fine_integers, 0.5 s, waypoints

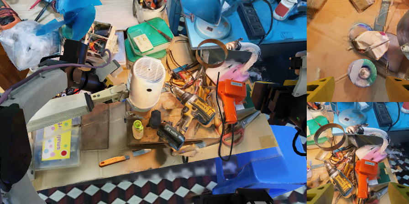R 251 -291 331, 81 0 -58, -1 -100 0, 59. L 401 87 61, 14 -62 -77, -84 -49 25, 57. Camera 53 4 734, 40 -7 -92, -7 -100 4
25147,-29093,33056,-27915,111,-14383,5937,40077,8737,6089,22636,-11694,5922,5698

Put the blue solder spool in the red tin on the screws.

25147,-29090,33059,-27914,109,-14382,6040,39540,7875,2608,23194,-14295,5567,5728
